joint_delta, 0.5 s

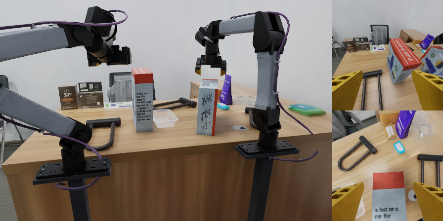R joints 18 96 95 -61 23 38, 397 -268 240, 52 -24 -82, -43 -90 -1, 93. L joints -52 40 51 -34 -35 -17, 223 203 321, 92 -24 -32, -23 -97 6, 92. Camera -604 174 372, 93 -20 -30, -21 -98 0

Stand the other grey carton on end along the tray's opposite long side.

R500496449546498499500 L507497503496509503501
